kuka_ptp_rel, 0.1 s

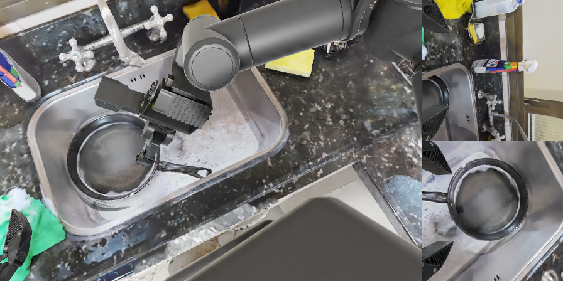R joints -99 -28 102 -105 -125 46 -37, 432 47 183, 26 33 -91, 78 -62 0, 103. L joints 33 18 52 -157 45 55 -23, 371 337 314, 92 -25 -29, -26 -97 1, 108. Camera 146 24 821, 31 -15 -94, -45 -89 0

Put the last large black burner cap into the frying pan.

END
